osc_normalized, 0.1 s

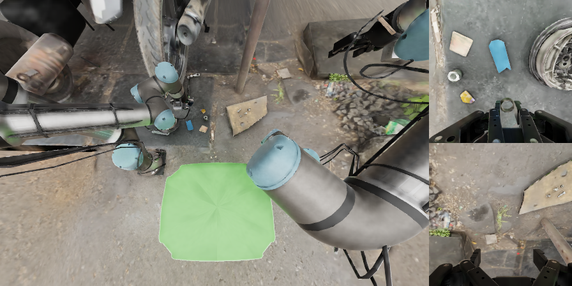R 373 -468 413, 48 0 -88, -3 100 -2, 88. L 350 209 96, 19 2 -98, -6 100 1, 27. Camera -110 6 744, 32 1 -95, 3 -100 -1

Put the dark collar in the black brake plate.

[0.000, 0.000, 0.000, 0.000, 0.000, 0.000, -1.00, -0.056, 0.113, 0.018, -0.001, 0.047, -0.025, 0.99]
